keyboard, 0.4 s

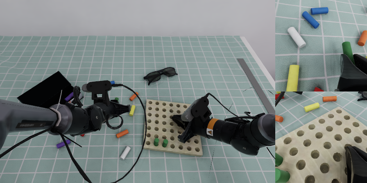R 140 529 309, -61 55 57, 69 1 73, 0. L -71 520 356, 22 69 69, 97 -23 -7, 12. Camera 554, 1 78 63, 100 -2 0

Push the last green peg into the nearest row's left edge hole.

R> d1 L> d14 r11 s19 k9 q6 l12 x12
